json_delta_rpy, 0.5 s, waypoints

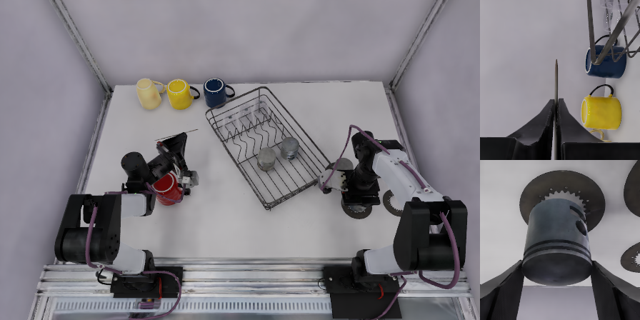R 226 -334 81, -1 0 -100, 100 1 -1, 58. L 375 200 186, 68 -73 -1, -10 -7 -99, 2. Camera -156 7 954, 51 3 -86, 0 -100 -3

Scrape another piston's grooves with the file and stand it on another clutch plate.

{"right": {"position": {"x": 4.9, "y": -3.7, "z": -15.3}, "rotation": {"roll": -0.1, "pitch": 0.2, "yaw": 0.1}, "grip": 0.20}, "left": {"position": {"x": -0.2, "y": -0.1, "z": 0.0}, "rotation": {"roll": 0.0, "pitch": 0.0, "yaw": -0.1}, "grip": 0.00}}
